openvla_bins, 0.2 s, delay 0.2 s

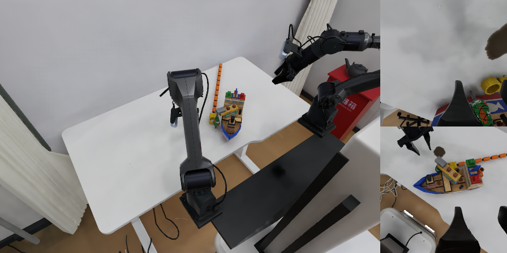R 338 -195 932, -52 37 77, 37 -71 60, 49. L 27 -12 1124, 27 46 84, 0 -88 48, 51. Camera 932, 0 -64 -77

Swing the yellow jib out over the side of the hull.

128 128 128 128 128 128 102 143 117 123 122 133 104 102
